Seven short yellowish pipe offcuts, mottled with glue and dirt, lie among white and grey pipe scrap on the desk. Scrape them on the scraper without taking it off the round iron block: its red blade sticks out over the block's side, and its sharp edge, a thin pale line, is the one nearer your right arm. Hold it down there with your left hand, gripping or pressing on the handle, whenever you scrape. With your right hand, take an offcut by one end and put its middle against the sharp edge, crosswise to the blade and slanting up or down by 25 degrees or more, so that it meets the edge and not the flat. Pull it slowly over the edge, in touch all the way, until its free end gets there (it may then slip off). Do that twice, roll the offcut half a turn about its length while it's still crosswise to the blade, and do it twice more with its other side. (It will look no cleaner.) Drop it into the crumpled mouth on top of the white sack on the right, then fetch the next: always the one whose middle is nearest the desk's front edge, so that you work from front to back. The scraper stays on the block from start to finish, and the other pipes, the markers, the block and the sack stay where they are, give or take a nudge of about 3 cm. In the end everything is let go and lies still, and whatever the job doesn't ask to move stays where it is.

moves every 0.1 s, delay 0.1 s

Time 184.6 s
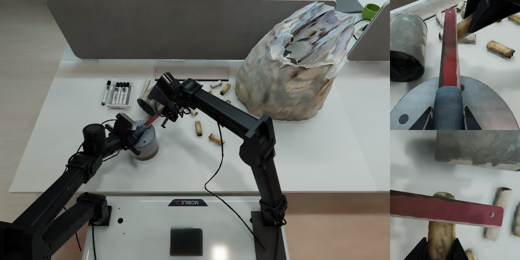C560 R480689382475590537550479584022 L454688361558544569577500436026

R496499502 L498507498
R498498501 L498507498
R499497500 L499507498
R501494498 L499507498
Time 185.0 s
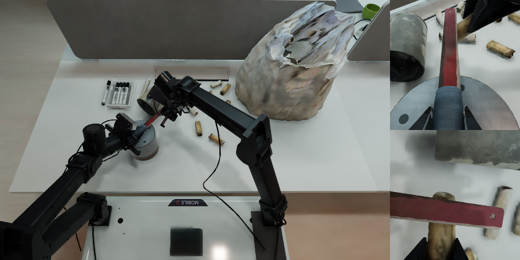C560 R480689382476590536549479584022 L454688361558544569577500436026

R504492496 L498507498
R506490495 L498507498
R505490495 L499507498
R505490496 L499507498
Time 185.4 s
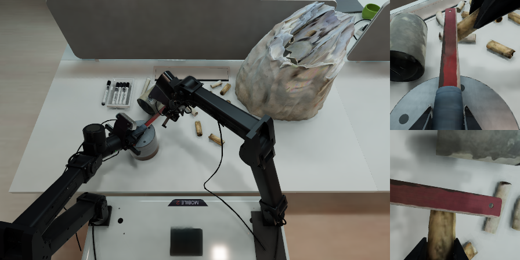C560 R483686379477590536549479584022 L454688361558544569577500436026

R505490496 L498507498
R505489496 L498507498
R505489496 L499507497
R504490496 L499507497
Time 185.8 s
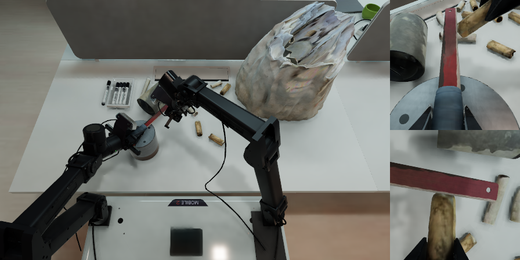C560 R486684377477590536549479584022 L454688361557544569577500436026

R504490496 L498506498
R506501495 L498506498
R508509493 L498507498
R507513494 L499507498
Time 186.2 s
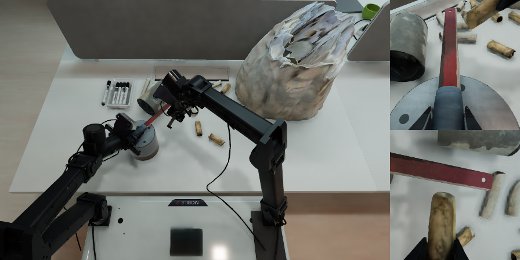C560 R488682375476590537549479584022 L454688361557544569577500436026

R505514496 L499506497
R496514504 L499506498
R488514510 L498507498
R482516516 L498506498
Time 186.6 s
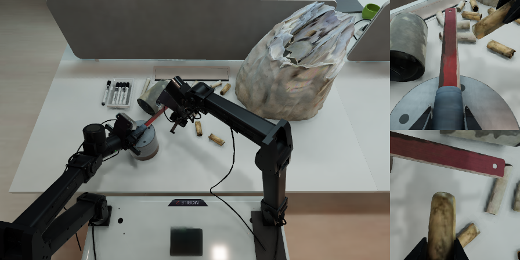C560 R488687375476590537550479584022 L454688361557544569577500436026

R479519518 L499506498
R481510516 L499506497
R485501513 L499506497
R490495508 L498507498
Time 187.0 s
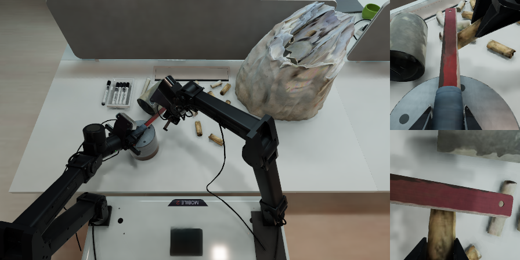C560 R481690381475589538550478584022 L454688361557544569577500436026

R494495505 L498507498
R497499502 L499506497
R497499502 L499506497
R498497502 L499506498
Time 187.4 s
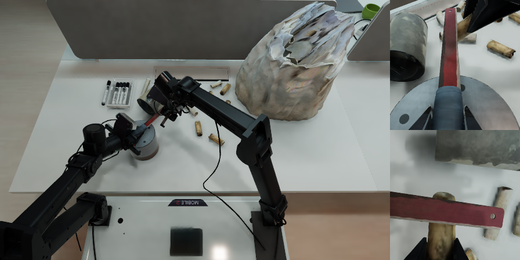C560 R480689382476590536549479584022 L454688361557544569577500436026

R499496501 L499507498
R501494499 L498506498
R503492497 L498506498
R505490495 L499506497
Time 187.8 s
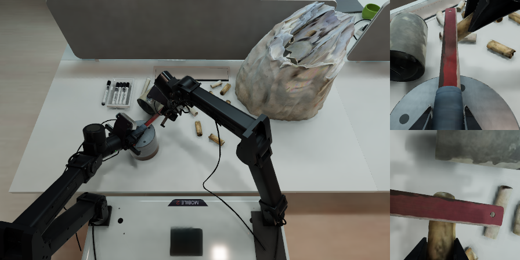C560 R481688381477590536549479584022 L454688361557544569577500436026

R505489496 L499506497
R504489496 L499507498
R504489496 L499506498
R505489496 L499506498
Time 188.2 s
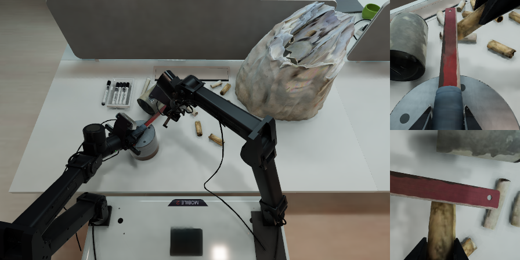C560 R484685379477591536549479585022 L453688361557544569577500436026

R504489496 L499506497
R504489497 L499506497
R504489497 L499506498
R506500494 L499506498
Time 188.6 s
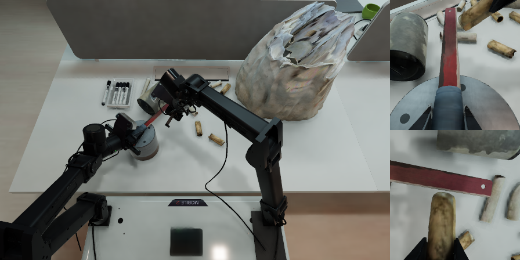C560 R486680377475589538550479584022 L453688361557544569577500436026

R508508493 L499506497
R508514493497502502490 L499506497
R507516494496504504490 L499506497
R503513497489510510490 L499506497
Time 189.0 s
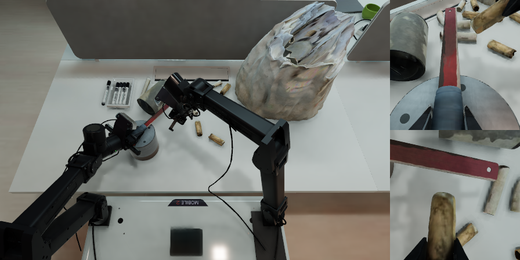C560 R490685374476591535552482584022 L453688361557544569577500436026

R498508500484515516490 L499506497
R495506502476522522490 L499506497
R492506502470527526490 L499506498
R491507501465531528490 L499506497
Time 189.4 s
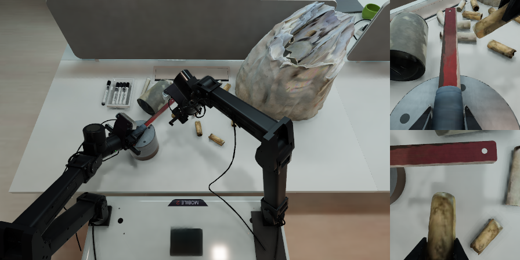C560 R490687374461590519573517567022 L453688361557544569577500436026

R490505501464532529490 L499506497
R489505501463532529490 L499507497
R489504502463532528490 L499506497
R489501503463533528490 L499506498
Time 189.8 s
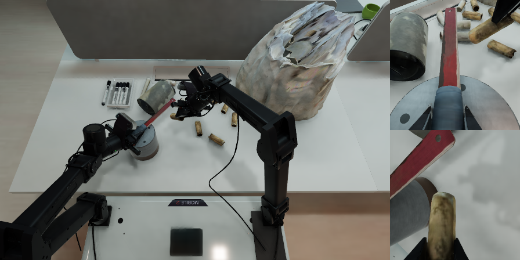C560 R487690375437578503577562513022 L453688361557544569577500436026

R489497504464534528490 L499506498
R489495505465535528490 L499506497
R490494506465535528490 L499506497
R491494507465536527490 L499506498
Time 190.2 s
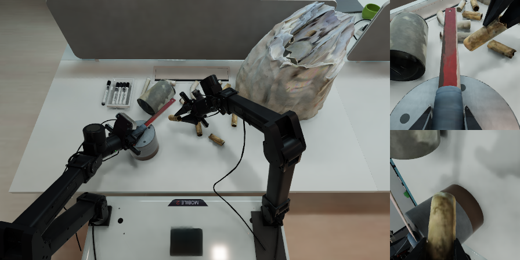C560 R485691375418556507546573450022 L453688361557544569577500436026

R491493508466537526490 L499506497
R491493508467538525490 L499506497
R492493508467539524490 L499506497
R492493507470536521490 L499506497
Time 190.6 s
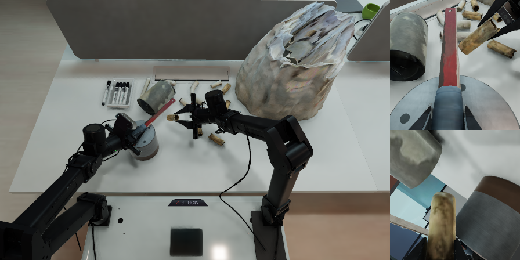C560 R482691377413540529493548413022 L453688361557544569577500436026

R492494505474532518490 L499506497
R492495502481524514490 L499506497
R493497500487518510490 L499506497
R495497500493510506490 L499506498
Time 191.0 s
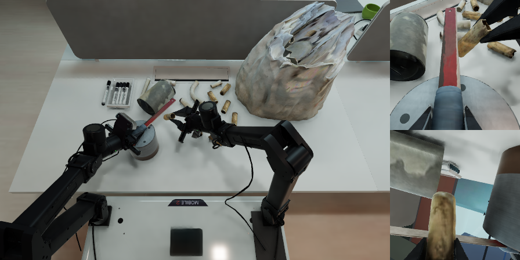C560 R479690377420537547457520412022 L453688361557544569577500436026

R497498500497504503490 L499506497
R499498500 L499506497
L499506497
L499506497
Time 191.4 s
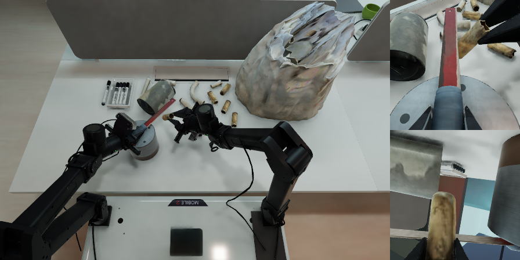C560 R478690377421537549454516413022 L453688361557544569577500436026

L499506497
L499506497
L499506497
L499506497
L499506497
L499506497
L499506497
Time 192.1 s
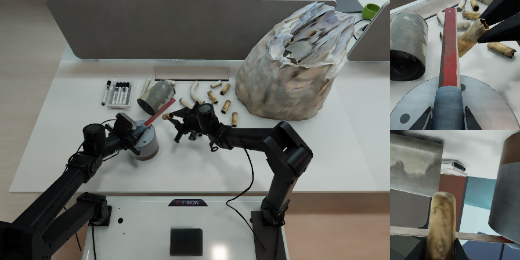C560 R478689377421536549454517413022 L453688361557544569577500436026

L499506497
L499506497
L499506497
R498499502 L499506497
R496498503 L499506497
R494495505 L499506497
R494495505 L499506497
R496498503 L499506497
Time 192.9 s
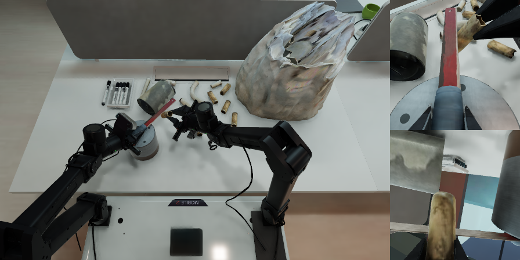C560 R476688379420536549454517413022 L453688361557544569577500436026

R497498503 L499506497
R499496501 L500506497
R500494500 L500506497
R502491498 L499506497
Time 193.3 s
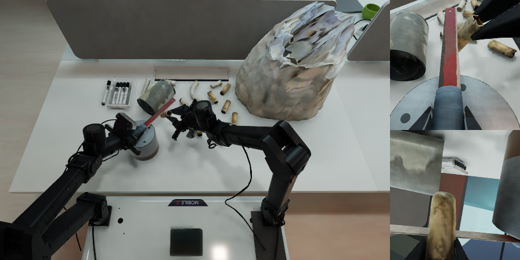C560 R476688379421537549454516413022 L453688361557544569577500436026

R503487497 L499506497
R504486497 L500506497
R504485496 L500506497
R504485496 L500506497
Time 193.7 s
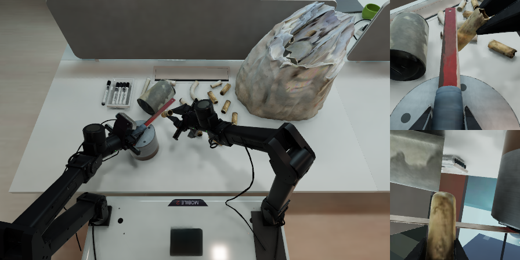C560 R478685378421538549454516413022 L453688361557544569577500437026

R504485496 L499506497
R504485497 L499506497
R504484496 L500506497
R505484496 L501506497
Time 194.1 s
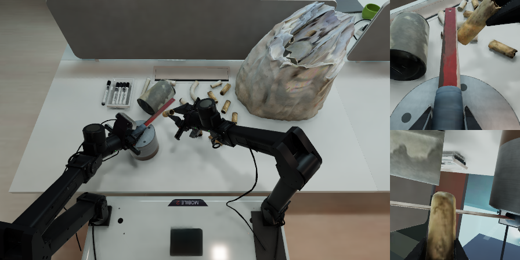C560 R480681376421538549454516413022 L453688361557544570577500437026

R505484496 L500506497
R507493494 L500506497
R509505492 L500506497
R510511491 L500506497
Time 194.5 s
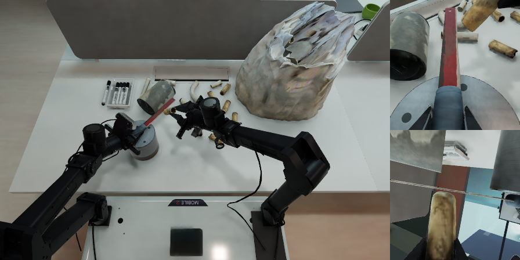C560 R482678374421536549453517413022 L453688361557544570577500437026

R510509492 L500506497
R501510499 L500506497
R494513505 L501506497
R487519510 L501506496
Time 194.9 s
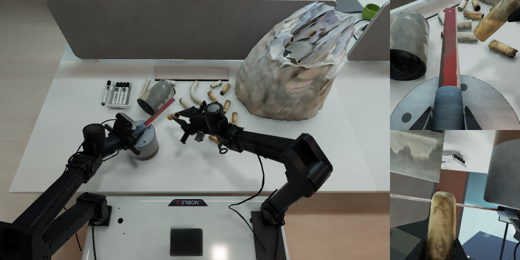C560 R484683373421536549453516413022 L453688361557544570577500437026

R484521513 L500506497
R484511513 L500506497
R485499513 L500506497
R488492510 L500506497
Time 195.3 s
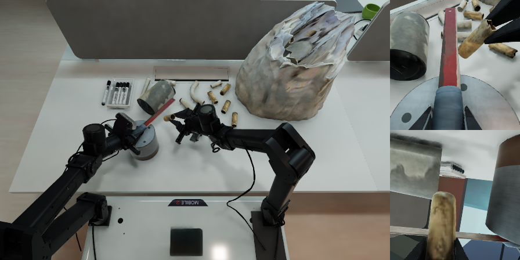C560 R477688378421536549454517413022 L453688361557544570577500437026

R492493508 L500506497
R495496504 L500506497
R497499503 L500506497
R499497501 L500506497
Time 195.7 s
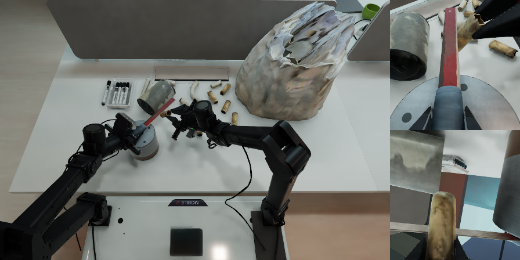C560 R476688379421537549454517413022 L453688361556544570578500437026

R500495500 L500506497
R502491499 L500506497
R503488497 L500506497
R504487496 L501506497
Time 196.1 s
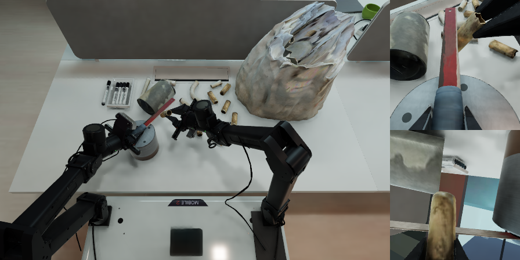C560 R477686379421537549454516413022 L453688361556544570578500437026

R504486497 L501506496
R505485497 L500506497
R504485496 L500506497
R504485496 L500506496
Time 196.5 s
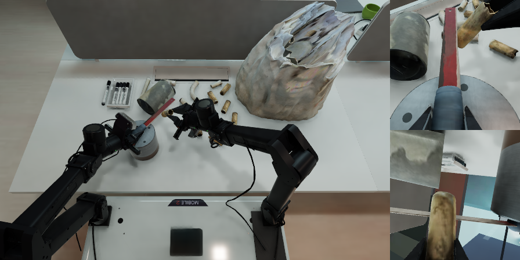C560 R478683377421538549454516413022 L453688362556544570578500437026

R504484497 L501506496
R504484497 L501506496
R505484497 L500506496
R506487495 L500506496
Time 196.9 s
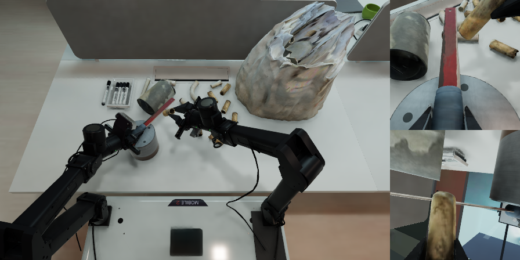C560 R480678376421536549453517413022 L453688362556544570578501437026

R508492493 L501506496
R515485492503500497490 L501506496
R521475492506500495490 L501506496
R528460499516502489490 L501506496
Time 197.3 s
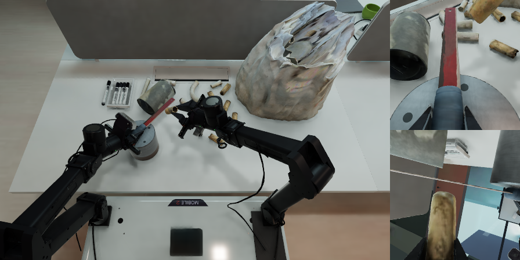C560 R485670373421535551454521414022 L453688362556544570578501437026

R532451506522503482490 L500506496
R537447513529504475490 L500506496
R541450516532504470490 L501506496
R545456519531504465490 L501506496
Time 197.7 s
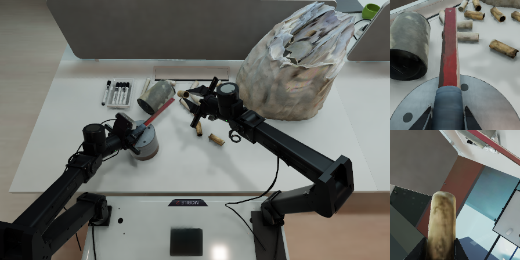C560 R500647378434532568463565434022 L453688362556544570578501437026

R547457521530504462490 L501506496
R550460522528504460490 L501506496
R552464522526505458490 L500506496
R554468523522505456490 L500506496
